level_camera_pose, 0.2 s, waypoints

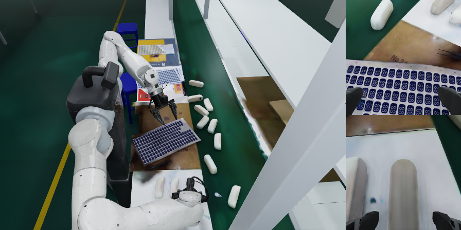R 72 944 436, 6 80 60, 99 0 -11, 52. L -17 857 810, 42 71 -57, -81 0 -59, 73. Camera 995, 0 71 71, 100 0 0
R518736359506580560599500489052 L496714452542571443419500441073

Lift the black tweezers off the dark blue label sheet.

R518733358507580560599499489052 L496714452542571443419500441074
